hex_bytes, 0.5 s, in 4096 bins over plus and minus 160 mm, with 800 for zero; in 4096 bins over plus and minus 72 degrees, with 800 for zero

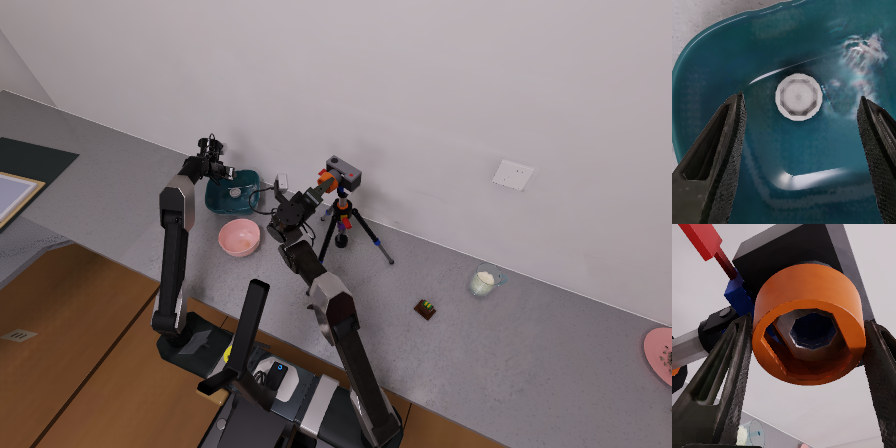R -23 715 643, 62 -3 79, 35 -89 -31, 51. L -414 1011 966, 10 79 60, 98 1 -17, 55. Camera 1152, 0 81 59, 100 0 0

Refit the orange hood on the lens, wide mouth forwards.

85481D6AD80B8547F4E538B5A8072E70086E81630C
